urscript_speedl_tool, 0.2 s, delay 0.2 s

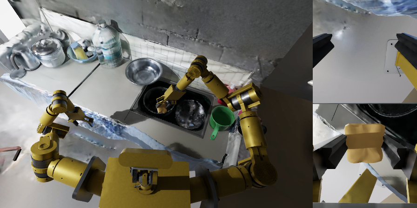R 45 955 587, -37 93 6, 92 35 19, 52. L -477 1125 534, 2 100 2, 100 -2 -6, 91. Camera 1330, 1 84 54, 100 -1 0

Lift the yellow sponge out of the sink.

speedl(in_tool([-0.002, 0.005, 0.001, 0.01, -0.03, -0.02]), a=5) # right
rq_move(220) # right
speedl(in_tool([0.015, 0.031, -0.003, -0.05, 0.04, 0.08]), a=5) # left
rq_move(0) # left
